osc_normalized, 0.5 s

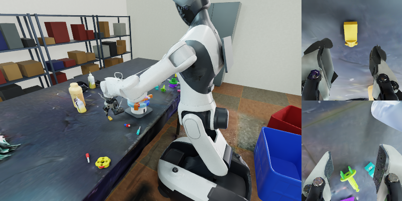R 366 -163 154, 39 14 -91, 92 -9 38, 54. L 487 329 59, 19 -5 -98, 32 95 1, 45. Camera -279 985 684, 46 -75 -47, -85 -53 0

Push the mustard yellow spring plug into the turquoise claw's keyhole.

[0.133, -0.275, -0.068, -0.284, 0.044, 0.189, 0.10, -0.001, -0.001, -0.018, -0.004, 0.004, 0.004, 0.25]
